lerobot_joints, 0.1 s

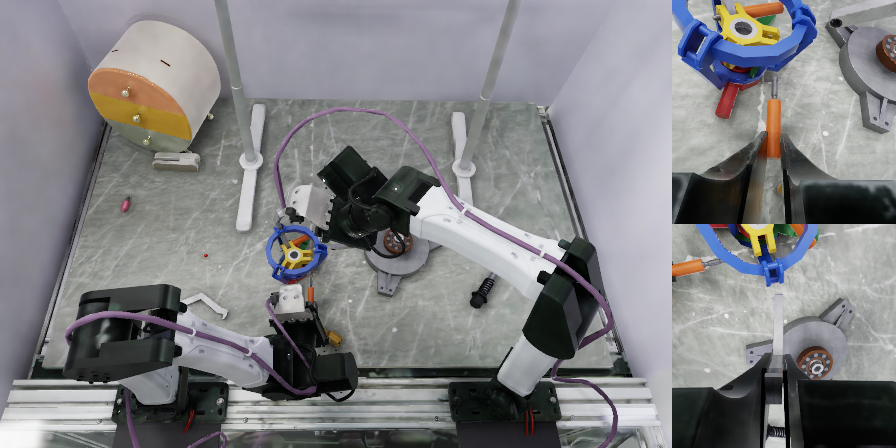R joints 51 97 88 -54 -2 -32, 254 -13 171, 26 37 -89, 96 -16 21, 9. L joints -87 89 33 -12 -74 -83, 164 58 70, 96 -6 -27, 1 -96 27, 11. Camera -175 42 954, 51 -4 -86, -1 -100 4
{"right_j1.pos": 50.7, "right_j2.pos": 97.3, "right_j3.pos": 87.7, "right_j4.pos": -54.0, "right_j5.pos": -1.7, "right_j6.pos": -31.6, "right_grip.pos": 10, "left_j1.pos": -87.3, "left_j2.pos": 89.0, "left_j3.pos": 32.6, "left_j4.pos": -12.3, "left_j5.pos": -73.7, "left_j6.pos": -83.4, "left_grip.pos": 13}

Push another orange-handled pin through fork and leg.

{"right_j1.pos": 50.9, "right_j2.pos": 97.4, "right_j3.pos": 88.3, "right_j4.pos": -53.9, "right_j5.pos": -1.1, "right_j6.pos": -31.6, "right_grip.pos": 0, "left_j1.pos": -87.4, "left_j2.pos": 88.7, "left_j3.pos": 32.2, "left_j4.pos": -11.3, "left_j5.pos": -75.2, "left_j6.pos": -83.5, "left_grip.pos": 0}
